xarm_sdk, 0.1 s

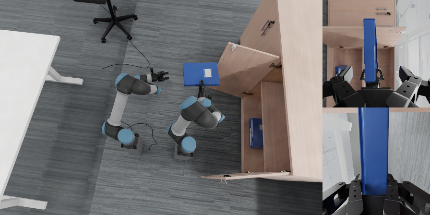R 575 -324 612, 99 10 0, 0 0 -100, 35. L 597 -21 633, 26 -97 0, 1 0 100, 85. Camera -249 -66 2183, 33 4 -94, 13 -99 0
right.set_servo_cartesian([575.5, -324.0, 612.1, -90.1, 0.3, -84.2])
right.set_gripper_position(355)
left.set_servo_cartesian([596.8, -20.8, 633.1, 90.0, 0.4, 15.1])
left.set_gripper_position(848)

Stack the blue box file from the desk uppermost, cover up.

right.set_servo_cartesian([525.4, -391.6, 544.4, -90.1, 0.3, -102.4])
right.set_gripper_position(1)
left.set_servo_cartesian([547.4, 34.6, 637.1, 89.9, 0.4, 24.2])
left.set_gripper_position(850)
